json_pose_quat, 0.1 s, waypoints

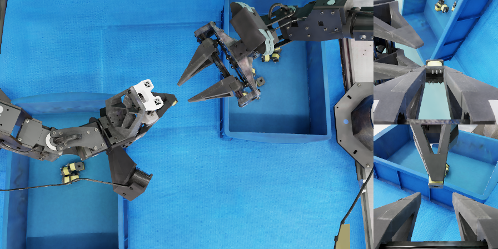R 23 -18 225, -50 83 -25, 86 52 0, 30. L -2 21 221, 44 -74 -50, -25 44 -86, 14. Camera -163 9 802, 21 -4 -98, 0 -100 4
{"right": {"position": [0.023, -0.018, 0.225], "rotation": [0.532, -0.388, -0.689, -0.303], "gripper": 0.030}, "left": {"position": [-0.002, 0.021, 0.221], "rotation": [0.132, -0.225, 0.838, -0.480], "gripper": 0.014}}

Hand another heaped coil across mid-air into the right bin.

{"right": {"position": [0.021, -0.013, 0.224], "rotation": [0.528, -0.389, -0.690, -0.305], "gripper": 0.031}, "left": {"rotation": [0.133, -0.225, 0.837, -0.480], "gripper": 0.000}}
